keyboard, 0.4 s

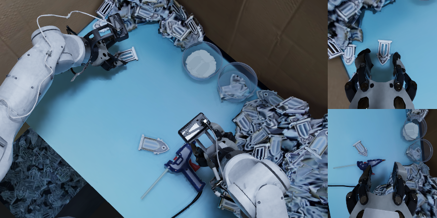R 99 895 209, -35 73 58, 77 -13 63, 59. L -135 983 487, 55 76 35, 43 10 -90, 59. Camera 1022, 0 95 30, 100 0 0

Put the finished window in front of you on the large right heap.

L> a2 f5 s2
